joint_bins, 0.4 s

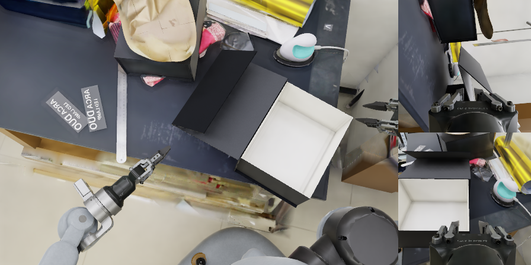R joints -151 65 109 109 43 -13 -66, 130 -553 184, 70 21 -68, 28 -96 0, 40. L joints 16 -50 64 -84 -128 25 35, 404 -128 117, 3 -100 -1, -9 -2 100, 22. Camera 150 -17 1091, 23 -20 -95, -66 -75 0

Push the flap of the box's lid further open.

130 129 130 127 127 127 124 100 124 129 134 127 126 126 131 54
